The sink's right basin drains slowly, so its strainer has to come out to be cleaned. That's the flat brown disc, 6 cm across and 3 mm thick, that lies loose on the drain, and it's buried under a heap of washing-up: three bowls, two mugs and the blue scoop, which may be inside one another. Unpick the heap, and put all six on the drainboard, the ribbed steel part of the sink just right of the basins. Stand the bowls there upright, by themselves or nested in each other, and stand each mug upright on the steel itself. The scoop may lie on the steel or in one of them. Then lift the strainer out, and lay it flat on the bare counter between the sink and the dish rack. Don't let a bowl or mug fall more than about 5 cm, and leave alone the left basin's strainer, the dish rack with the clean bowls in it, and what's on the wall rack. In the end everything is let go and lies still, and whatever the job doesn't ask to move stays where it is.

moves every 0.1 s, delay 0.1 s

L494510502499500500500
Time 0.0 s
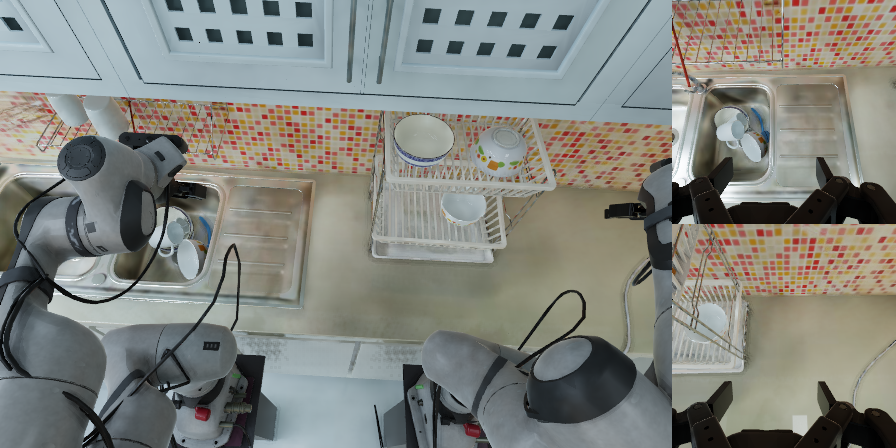C559 R671685366503587549600500494088e581618253 L417689379503589546600500494088e425639229

L488521504498500501500
L476538509493500503500
L465550514489500505500
L458564518487500505500
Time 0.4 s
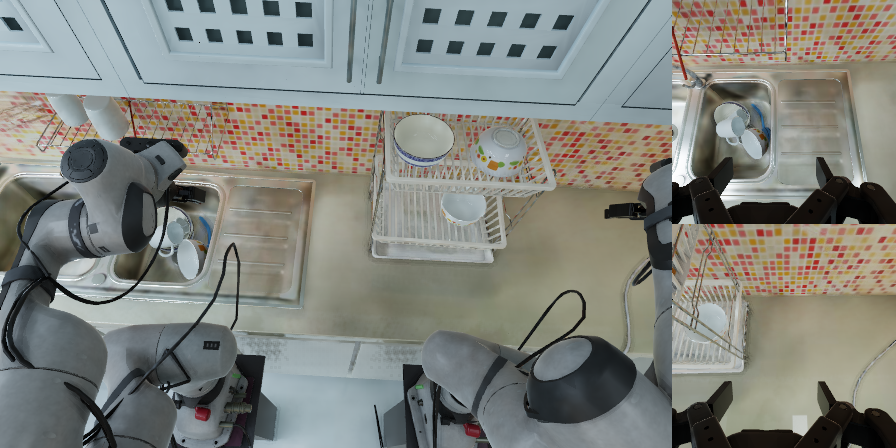C559 R671685366503587549600500494088e581618253 L414695379502591542600500495088e426636232

L455572521488500505500
L455579521488500505500
L455582519489500505500
L456583517490501505500
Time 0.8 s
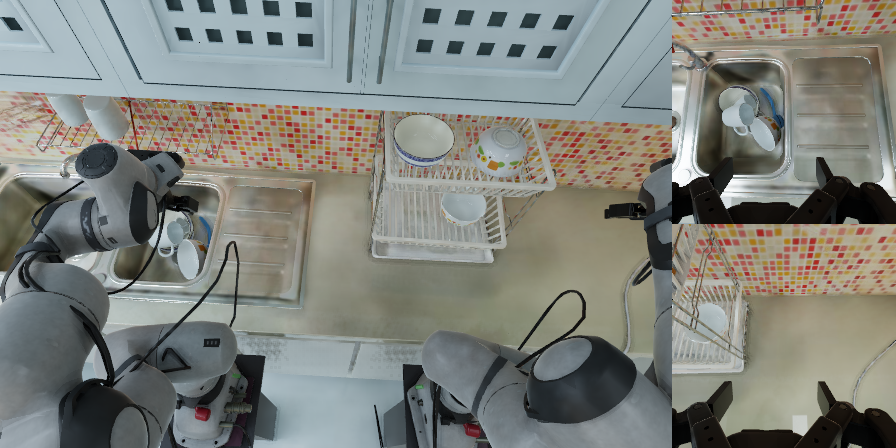C559 R671685366503587549600500494088e581618253 L401719384497595531600504496088e425622252

L457584515491501504500
L458585512492501504500
L458586511492501504500
L459581510493501504500
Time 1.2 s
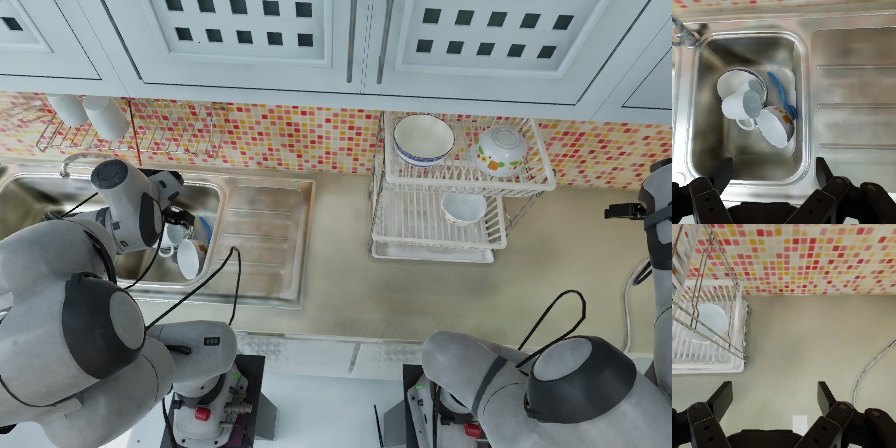C559 R671685366503587549600500494088e581618253 L391743386495597524600506497088e421614278

L461576511494501504500
L469560513496501503500
L476546514498502502500
L484527513499502502500
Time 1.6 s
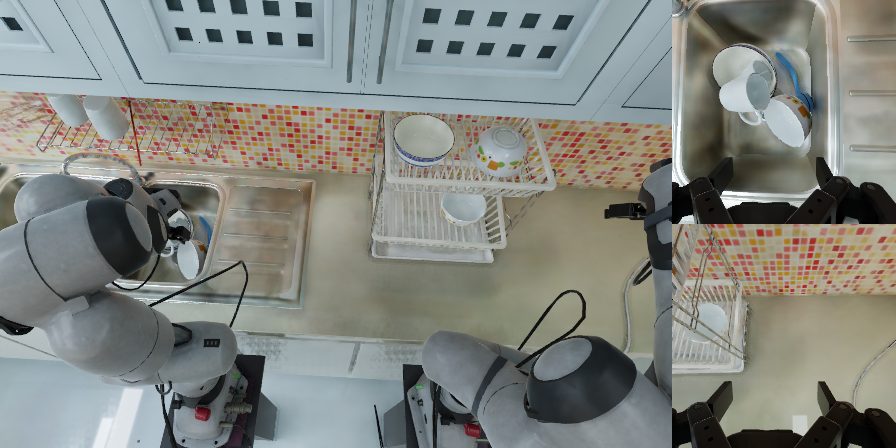C559 R671685366503587549600500494088e581618253 L383761386494598519600507497088e418613301

L490513511
L495504510
L497499509
L498497508
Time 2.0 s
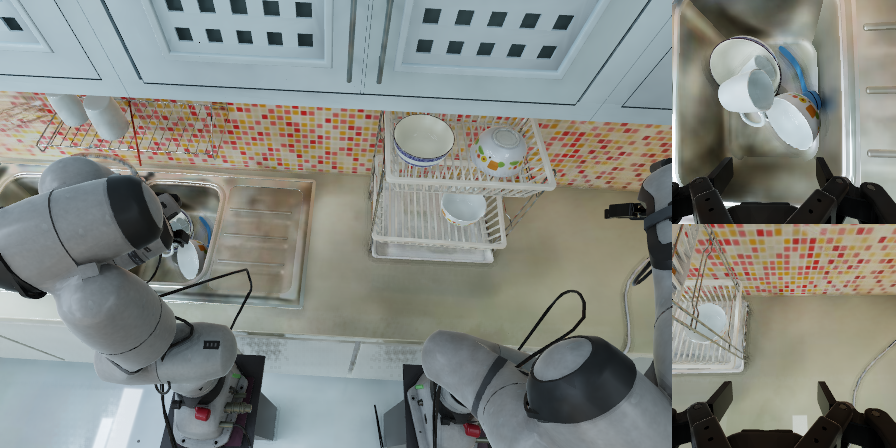C559 R671685366503587549600500494088e581618253 L380767388492598518600508496088e418616312

L499498506
L500500503
hold
hold
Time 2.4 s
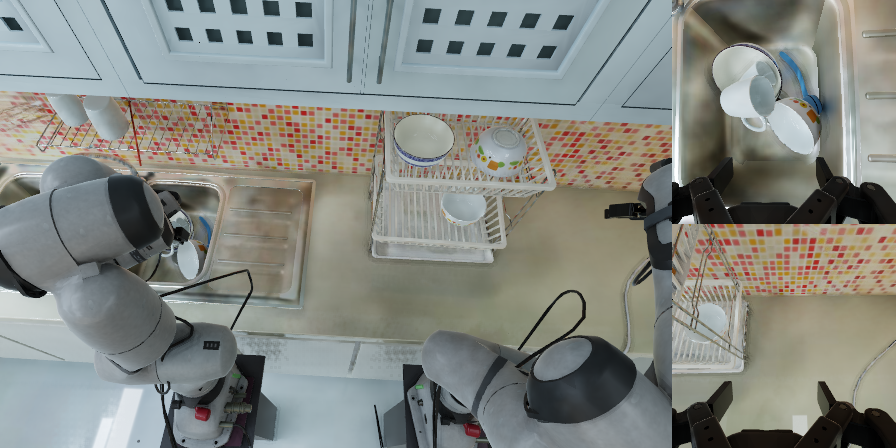C559 R671685366503587549600500494088e581618253 L380766389492598519599509495088e418616312

hold
hold
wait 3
L495503504500495499500
L490507508499490497500
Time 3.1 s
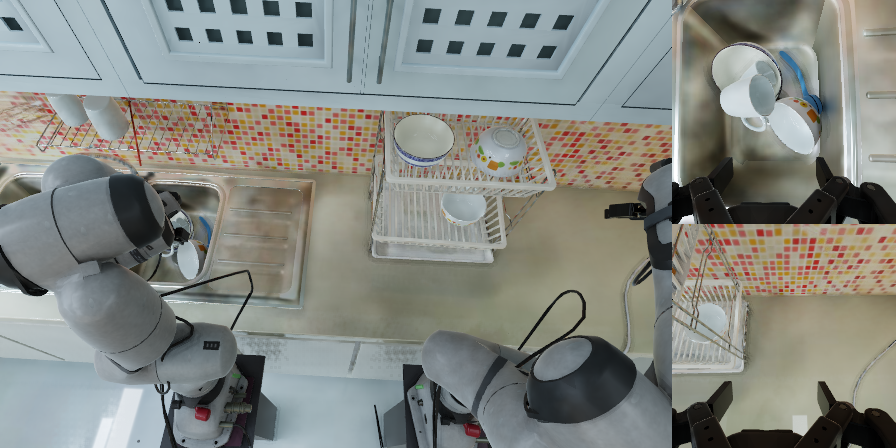C559 R671685366503587549600500494088e581618253 L380766389492598519600509496088e418616313

L487511512498480494500
L486515515496472491500
L487518516494463487500
L487518517494458485500
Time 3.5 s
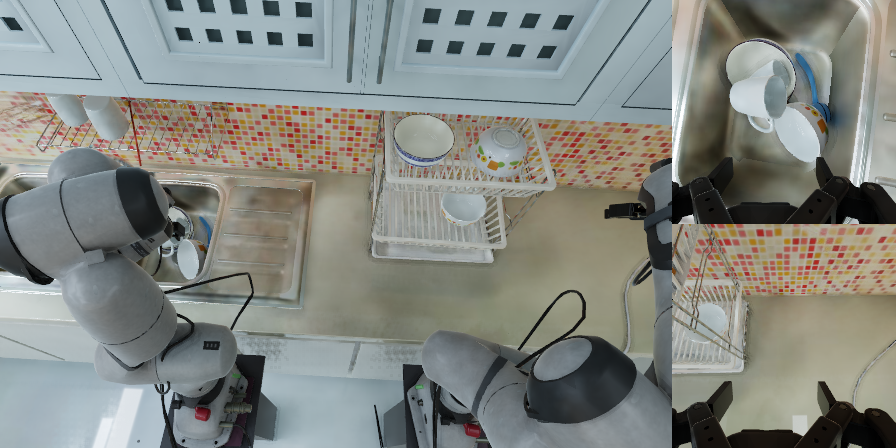C559 R671685366503587549600500494088e581618253 L375768392493598518599504516088e418618318

L486518516493455484500
L485518515493454484500
L484517514493453484500
L483517514494453484500
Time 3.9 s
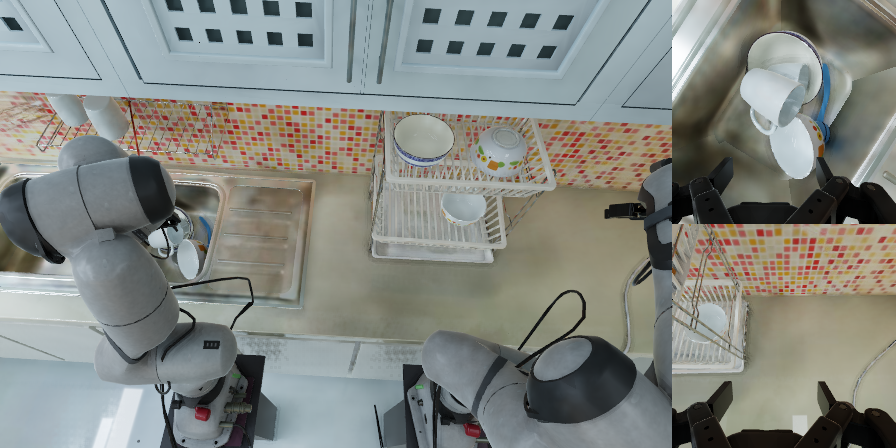C559 R671685366503587549600500494088e581618253 L371773397501599512582492556088e417622327

L482517515494453484500
L481517515494453483500
L478517518493454483500
L475517521494455484500
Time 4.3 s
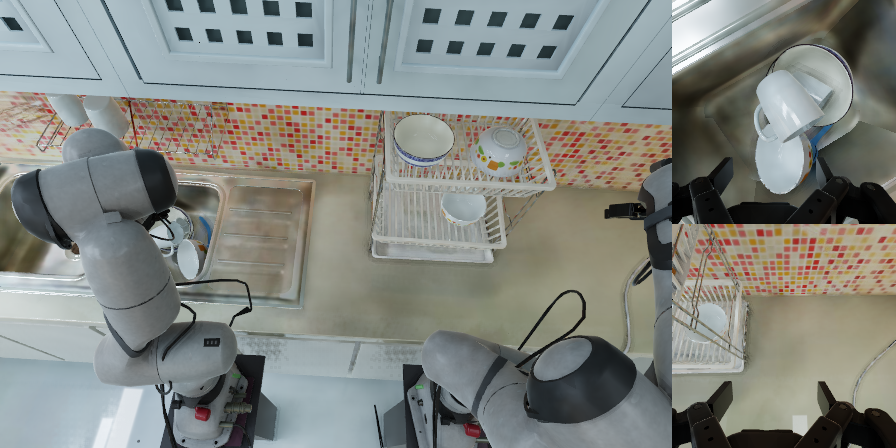C559 R671685366503587549600500494088e581618253 L365778402512599510540485590088e413628337

L473518524494459485500
L473520525495463487500
L481521521495473489500
L488522516496481492500
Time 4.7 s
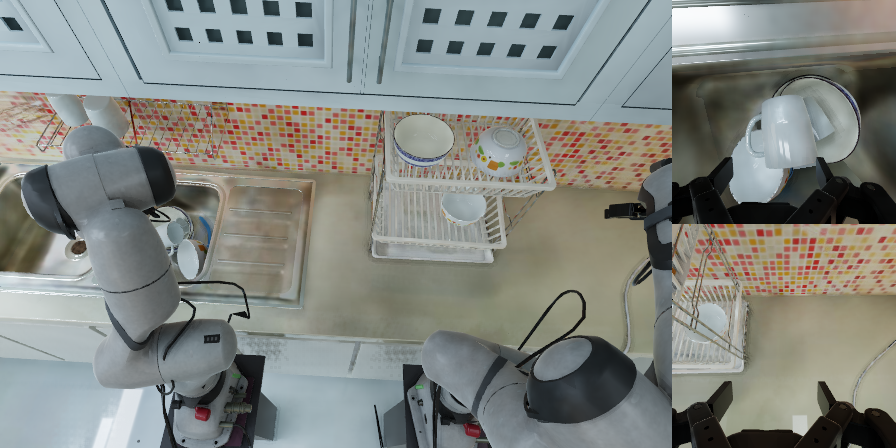C559 R671685366503587549600500494088e581618253 L357783409519597513503486599088e409635344

L495516510497489494500
L500510506498493495500
L502503503499495495500
L503499502499496495500
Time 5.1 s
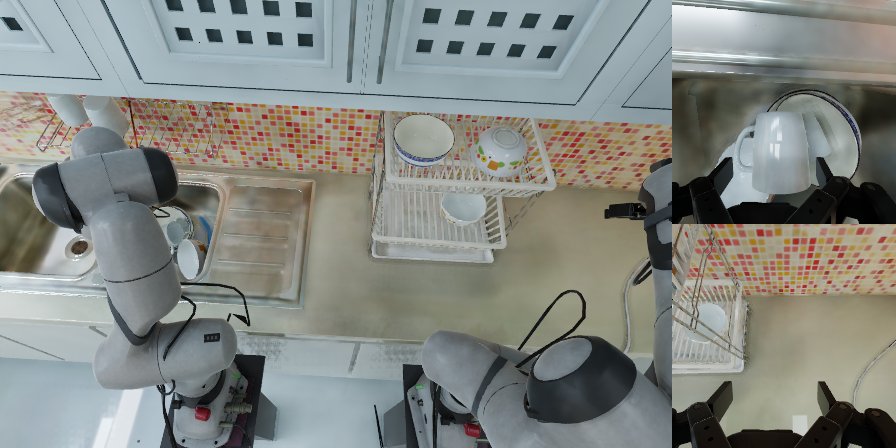C559 R671685366503587549600500494088e581618253 L355787411519597512496488599088e407640348

L504497501500497495500
L504497500500497496500
L503498500500498497500
L503498499
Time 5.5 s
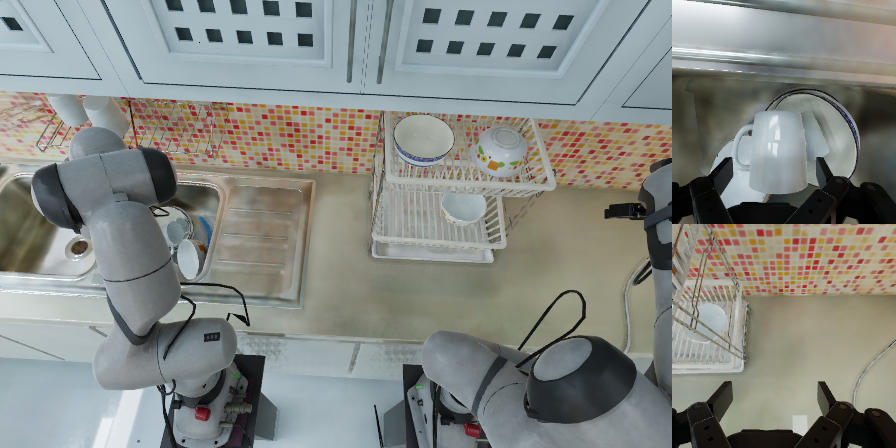C559 R671685366503587549600500494088e581618253 L355787411521597513494488599088e406641349

L502498499
L502498499
L501498499
L501497499
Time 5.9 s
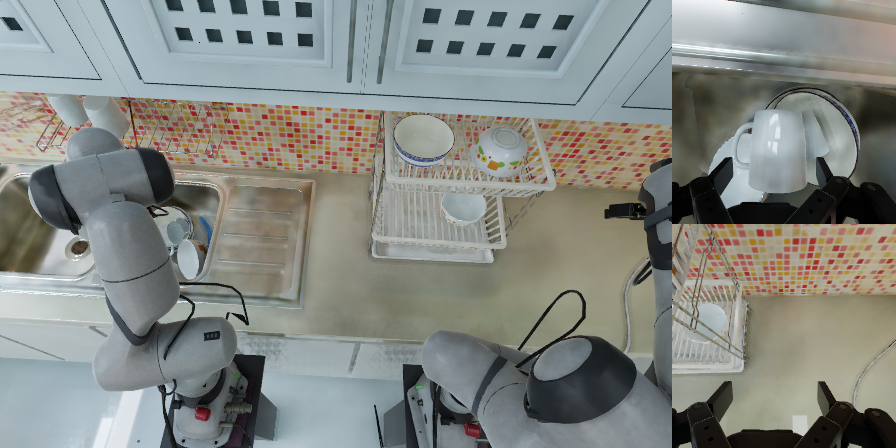C559 R671685366503587549600500494088e581618253 L356787412523597513493488599088e405641348

L501497499
L500498498
L500498498
L501499497
L501500497
L501500497
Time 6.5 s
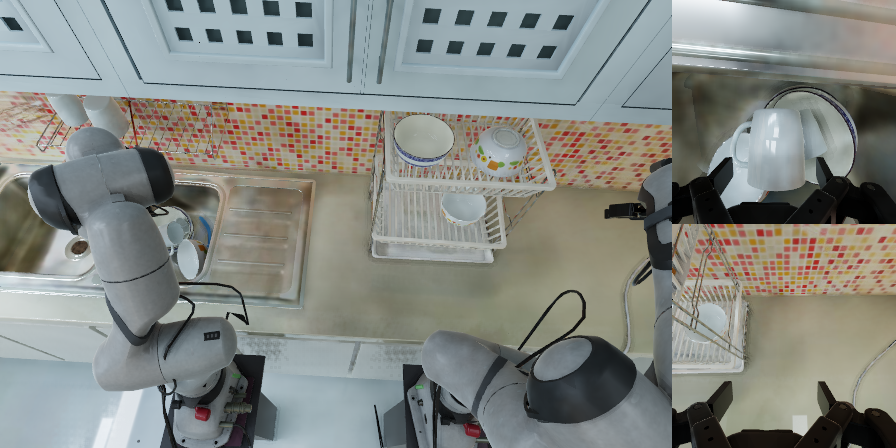C559 R671685366503587549600500494088e581618253 L356787412523597513493488599088e406640348

L501500497
L501500498
hold
hold
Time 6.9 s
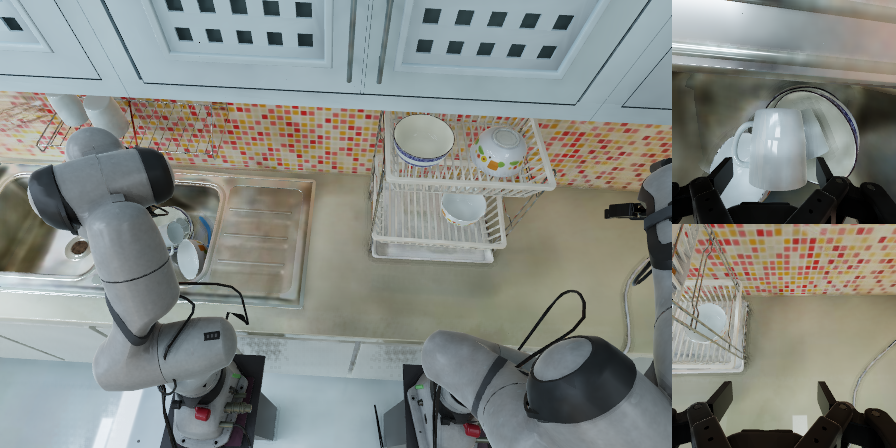C559 R671685366503587549600500494088e581618253 L356787411523597513493489599088e405640348

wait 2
L502511501
L504521503
L505531505
L503536506
L499536508
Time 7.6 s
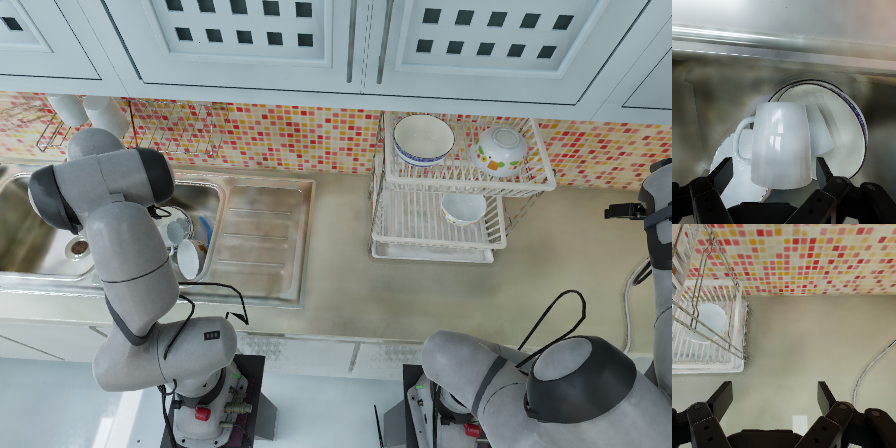C559 R671685366503587549600500494088e581618253 L359790410524596511494490599088e405641349

L496533510
L494529512503499502500
L492526513503500502500
L492524512503500502500
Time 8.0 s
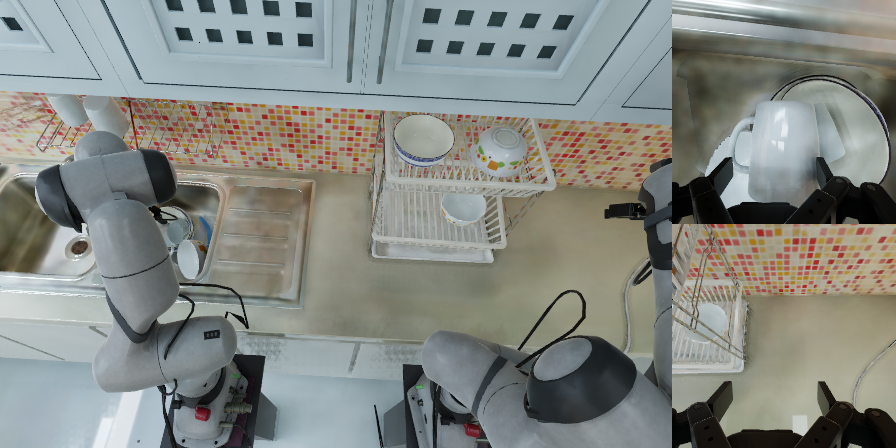C559 R671685366503587549600500494088e581618253 L361796410525596510493491599088e404645351

L491522510503500502500
L492523509503500502500
L492523509503501503500
L492522508503501503500
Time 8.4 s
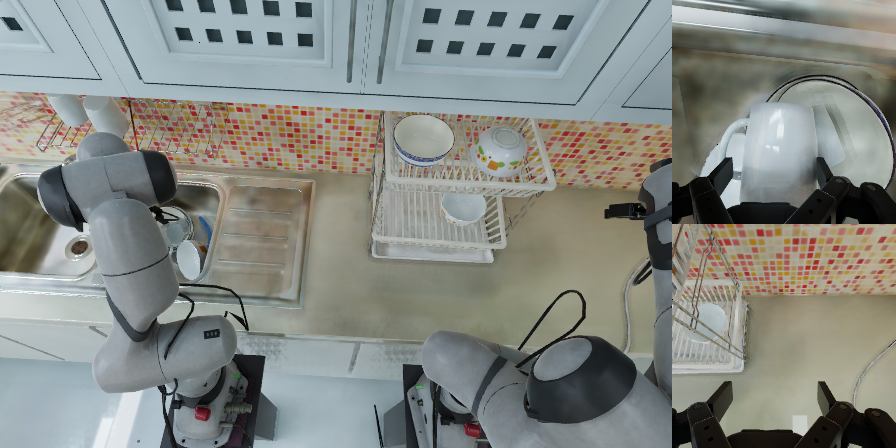C559 R671685366503587549600500494088e581618253 L362799411525596510493491599088e404647353

L492520508502500503500
L492519507502500502500
L492517507502500502460
L492516507503500502460
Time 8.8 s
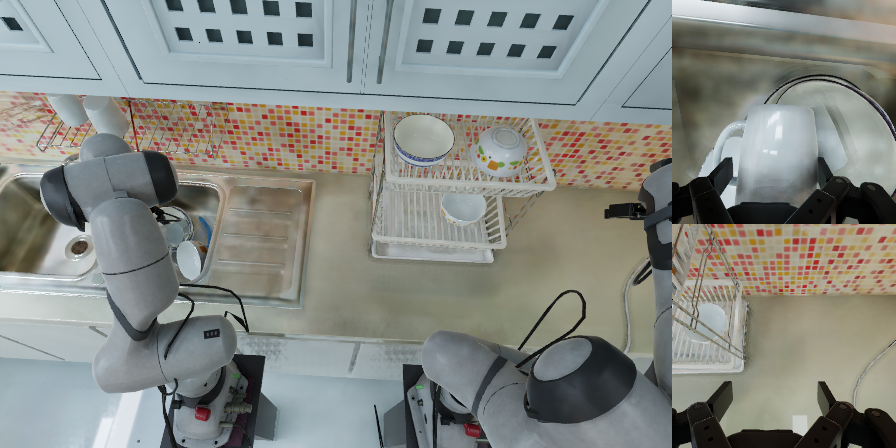C559 R671685366503587549600500494088e581618253 L362801412525596510493491599085e403648353

L492515506503500502460
L492515505502500502460
L492515505502500502460
L492515505502500502460
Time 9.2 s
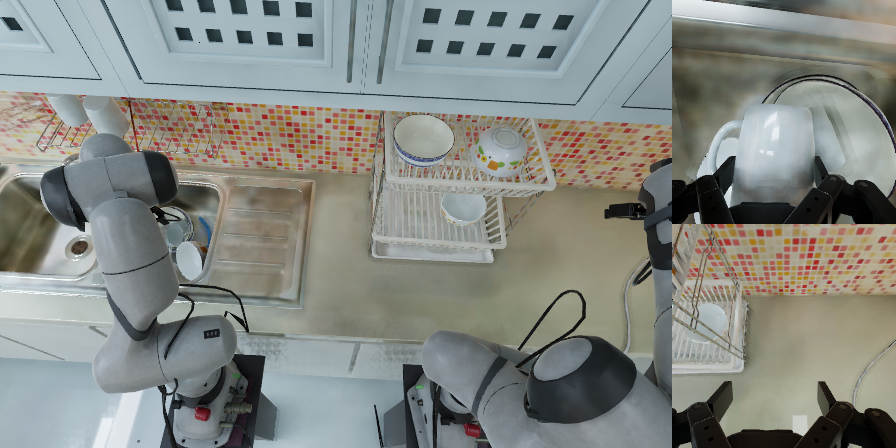C559 R671685366503587549600500494088e581618253 L362801412525596511493491599082e403648354

L492515505502500503490
L492515505502500503490
L492515505502500503490
L492515505502501503490
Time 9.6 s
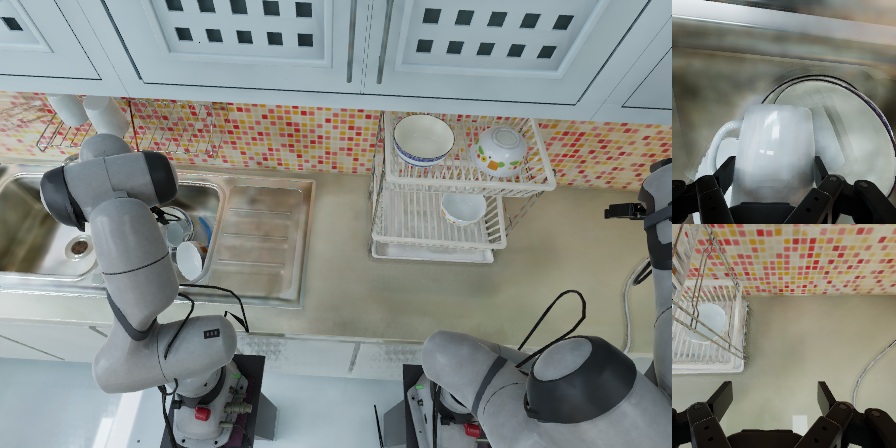C559 R671685366503587549600500494088e581618253 L362801412525596511493490599082e403648354

L492515505502501503490
L492515505501500503490
L492515504501500503490
L492515504501500503490
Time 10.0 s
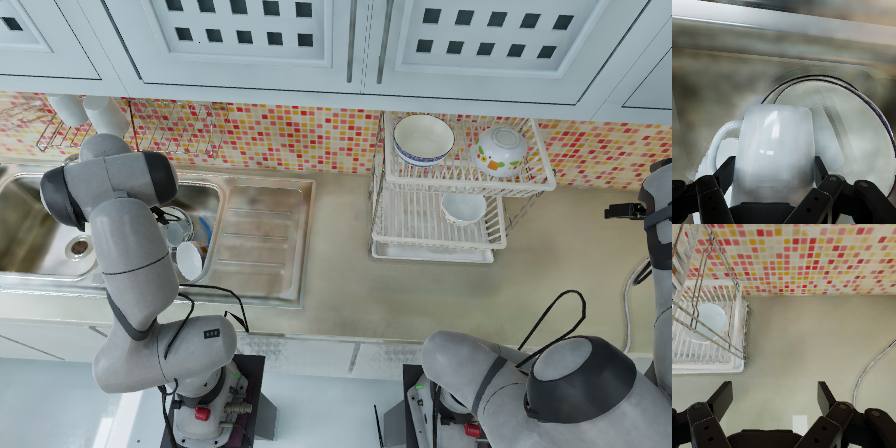C559 R671685366503587549600500494088e581618253 L362801412525596512493490599082e403648354

L492515504
L492514504
L492514504
L492514503
L492514503
L492514503
L492514503
L493514503
L493514503
L493514503
L493506503
L493498503501500501490
L494489503501500500490
L495481504501500498490
L498472504501500494490
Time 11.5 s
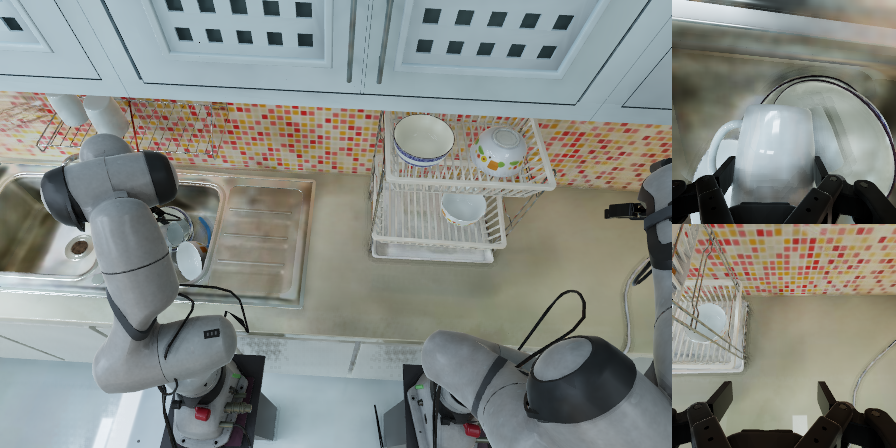C559 R671685366503587549600500494088e581618253 L361801413525596512493489599082e403648353

L501463503501500491490
L509453503501501484490
L515446502500501478490
L526440502500501471490
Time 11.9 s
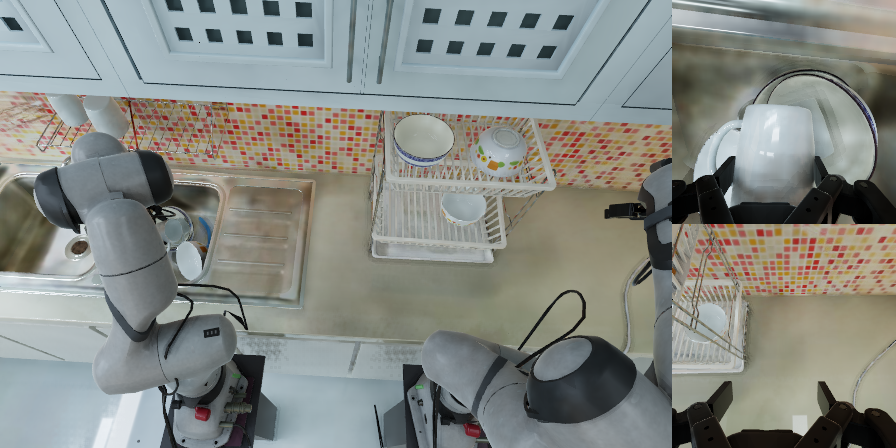C559 R671685366503587549600500494088e581618253 L364793414537592513492489599082e400646351

L534437501500500467490
L544438501500500466490
L552440502499500465490
L560444505499500466490
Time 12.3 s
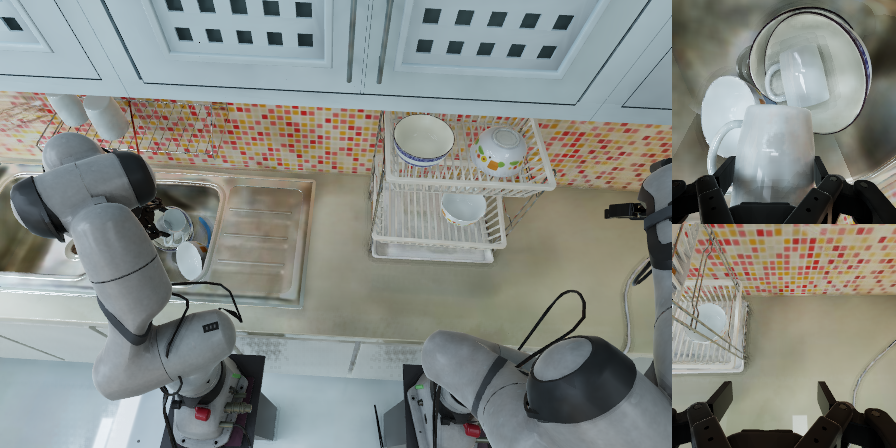C559 R671685366503587549600500494088e581618253 L373781414562578513490492599082e396644347

L564446508500499466490
L570454512500499469490
L575461513500499471490
L580474514499499474490
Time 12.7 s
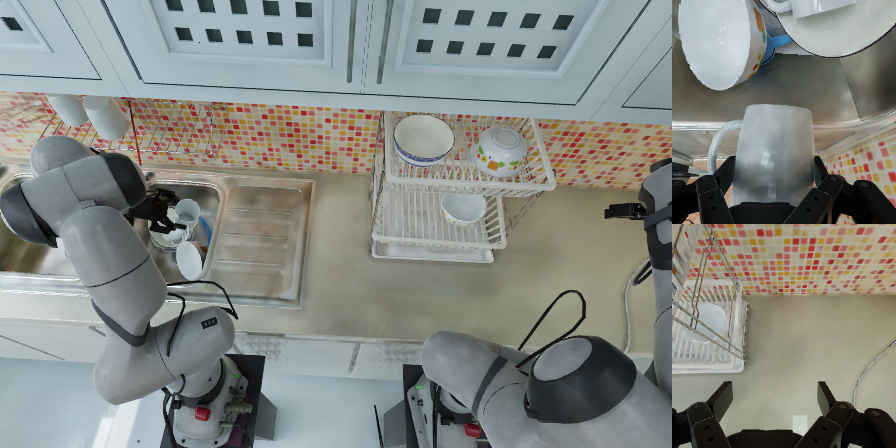C559 R671685366503587549600500494088e581618253 L395767416585552513488496599082e392645346

L583483514499499476490
L576492512499499480490
L567498510498500483490
L547502507499500488490
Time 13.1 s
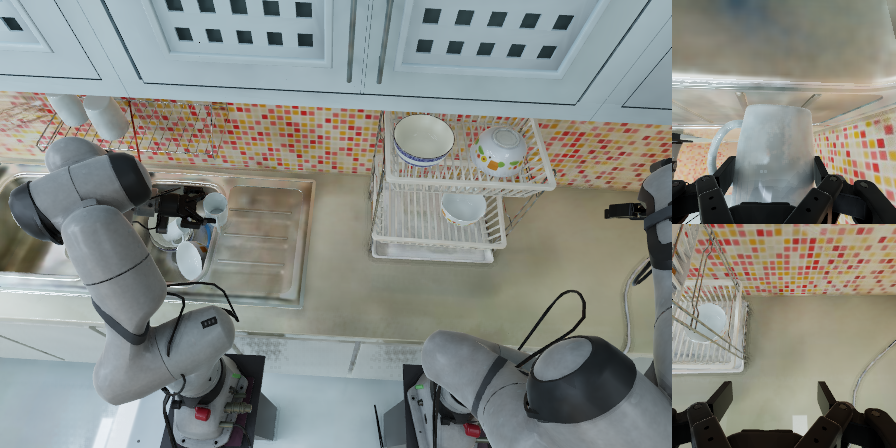C559 R671685366503587549600500494088e581618253 L416767419593536513487499599082e393648348

L531505505499500491490
L515501503500500495490
L506497503501500497490
L501493504
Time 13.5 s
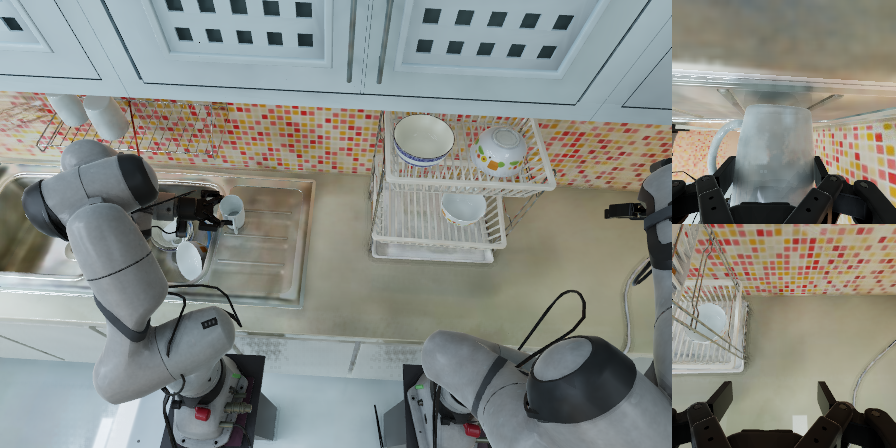C559 R671685366503587549600500494088e581618253 L426771420595529512487502599082e394652352

L500490505
L500490505
L501491504
L501491502
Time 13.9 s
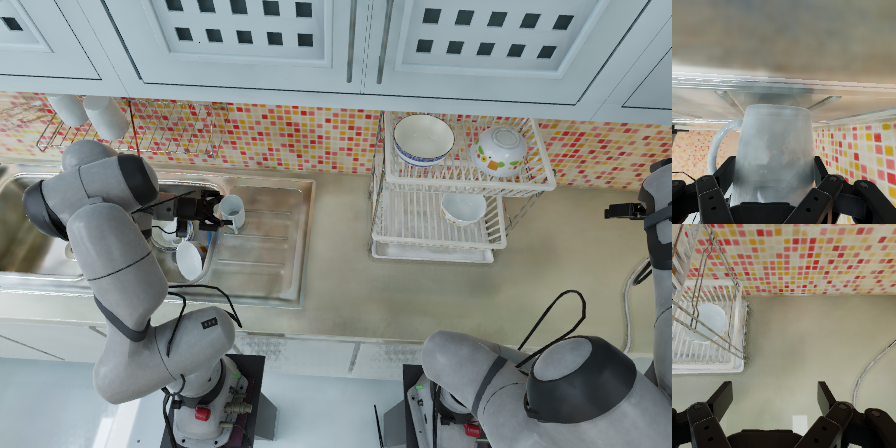C559 R671685366503587549600500494088e581618253 L426771420595529512487502599082e393652352

L502492500
L502494499
L501496499
L500498499
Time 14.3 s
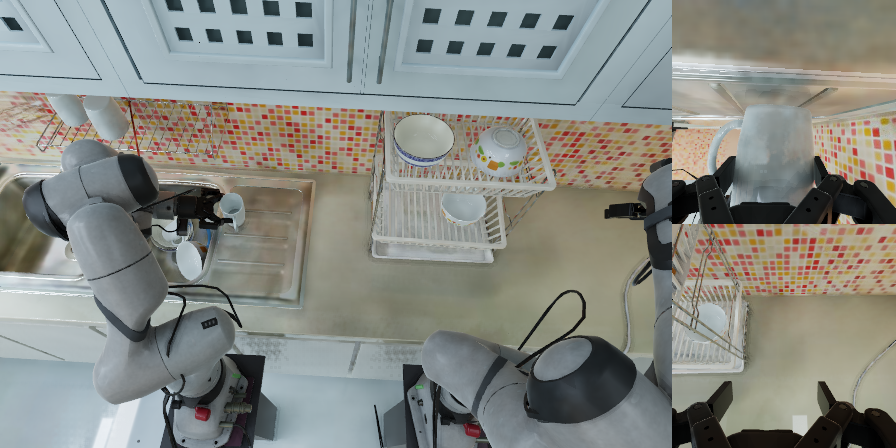C559 R671685366503587549600500494088e581618253 L426769421595527512487501599082e394652352

L500499499
L499499499
hold
hold
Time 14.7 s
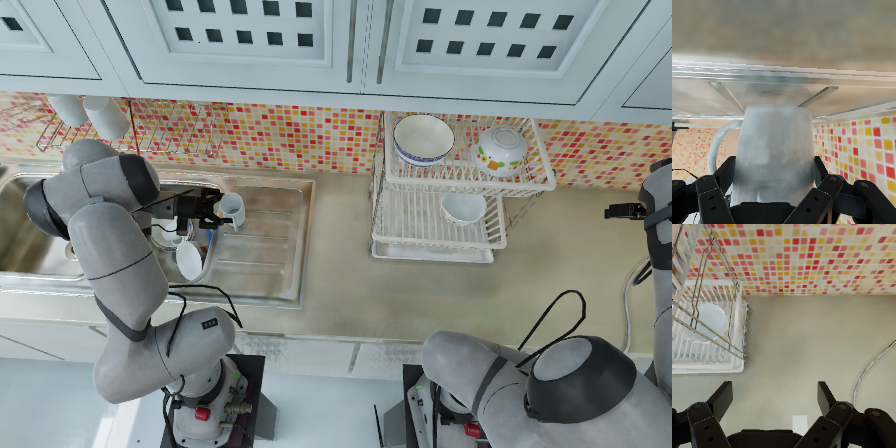C559 R671685366503587549600500494088e581618253 L426769421595527512487501599082e394652352

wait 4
L498500498496500497490
L495500497493500495490
L494501497492500495490
L494507499494500496490
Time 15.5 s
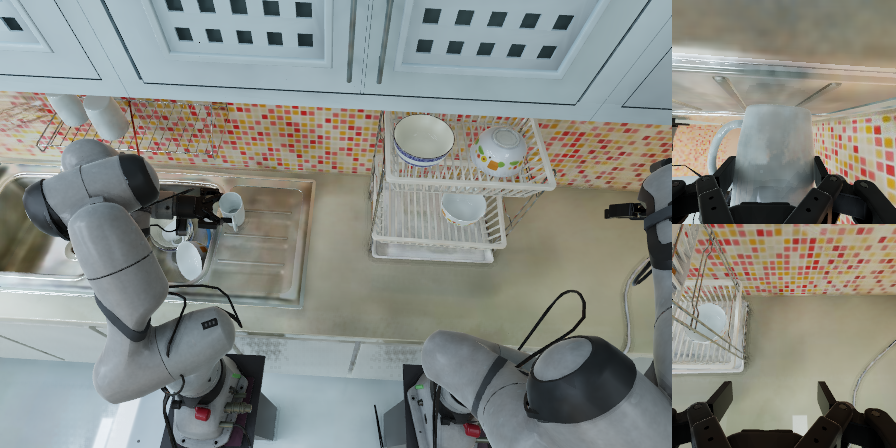C559 R671685366503587549600500494088e581618253 L426767420596526512487503599082e394652352

L495512501495500497490
L496514502496501498490
L496513503497501498490
L496511503497501498490
